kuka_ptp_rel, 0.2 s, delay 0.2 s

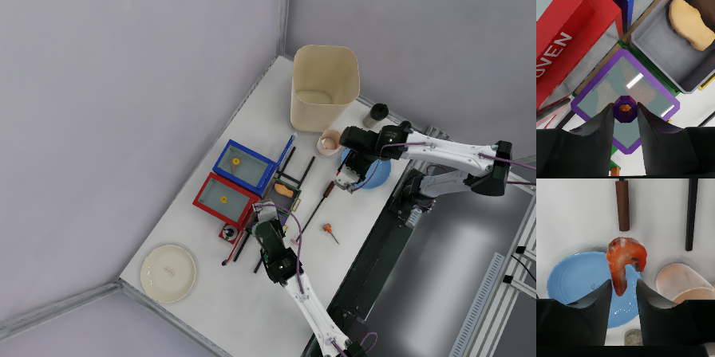R joints 11 88 69 -64 -21 -74, 268 -221 120, 5 38 -92, 100 -7 2, 27. L joints -25 106 76 -21 11 12, 410 92 94, 49 -42 -76, -65 -76 0, 26. Camera 405 95 986, 10 -15 -98, -84 -54 0

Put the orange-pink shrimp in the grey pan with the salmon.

R: PTP_REL {A1 0.89, A2 3.49, A3 3.77, A4 0.17, A5 -0.19, A6 2.33}
R: GRIP(0.0)
L: GRIP(0.0)
